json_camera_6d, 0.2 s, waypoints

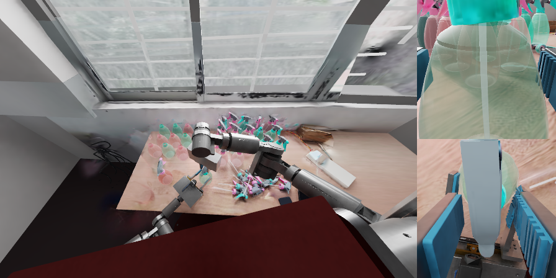R -17 154 611, 1 62 79, 87 39 -32, 33. L -22 207 669, 70 -56 45, 72 54 -43, 66. Base. Head -11 51. Camera 754, 0 -62 -78
{"right": {"position": [-0.017, 0.154, 0.611], "rotation": [0.501, -0.684, 0.531, 0.866, 0.387, -0.318], "gripper": 0.033}, "left": {"position": [-0.022, 0.207, 0.669], "rotation": [0.000, -0.623, -0.782, 0.718, 0.545, -0.434], "gripper": 0.066}, "base": [0.000, 0.000, 0.000], "head": [-0.200, 0.898]}

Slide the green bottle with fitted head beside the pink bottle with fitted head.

{"right": {"position": [-0.016, 0.137, 0.588], "rotation": [0.502, -0.682, 0.532, 0.865, 0.384, -0.323], "gripper": 0.032}, "left": {"position": [-0.022, 0.207, 0.669], "rotation": [0.000, -0.623, -0.782, 0.718, 0.545, -0.434], "gripper": 0.059}, "base": [0.000, 0.000, 0.000], "head": [-0.200, 0.898]}
